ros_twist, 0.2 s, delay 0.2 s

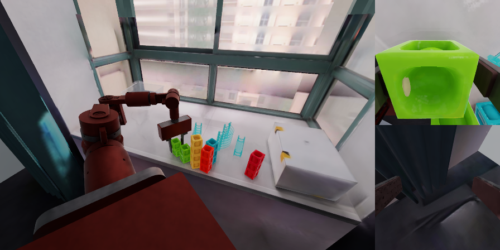R 613 -405 -99, 76 1 -65, 1 -100 0, 94. L 347 598 40, 2 0 -100, 100 0 2, 61. Base. Head 58 33. Camera 78 45 589, 43 71 -55, 86 -52 0

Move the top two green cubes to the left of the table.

right_twist: {linear: {x: 0.000, y: 0.000, z: 0.000}, angular: {x: 0.00, y: 0.00, z: 0.00}}
right_gripper: {position: 0.094}
left_twist: {linear: {x: 0.000, y: 0.003, z: 0.000}, angular: {x: 0.00, y: 0.00, z: 0.00}}
left_gripper: {position: 0.034}
cmd_vel: {linear: {x: 0.000, y: 0.000}, angular: {z: 0.00}}
head: {pan: 0.00, tilt: 0.00}
